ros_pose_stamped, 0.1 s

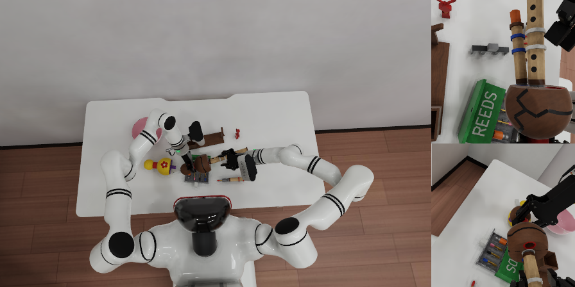R 308 -77 205, 16 69 -71, 87 24 43, 33. L 298 54 156, -30 -21 -93, -93 -15 34, 30. Camera 42 -31 1300, 30 -2 -95, -6 -100 0
right_pose: {position: {x: 0.3083, y: -0.0769, z: 0.2051}, orientation: {x: -0.499, y: -0.778, z: -0.360, w: 0.128}}
right_gripper: {position: 0.0332}
left_pose: {position: {x: 0.2978, y: 0.0536, z: 0.1560}, orientation: {x: 0.756, y: -0.626, z: -0.050, w: 0.183}}
left_gripper: {position: 0.0300}

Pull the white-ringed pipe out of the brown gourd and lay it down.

right_pose: {position: {x: 0.3095, y: -0.0754, z: 0.2059}, orientation: {x: -0.500, y: -0.777, z: -0.361, w: 0.129}}
right_gripper: {position: 0.0338}
left_pose: {position: {x: 0.2974, y: 0.0537, z: 0.1560}, orientation: {x: 0.756, y: -0.627, z: -0.050, w: 0.182}}
left_gripper: {position: 0.0000}
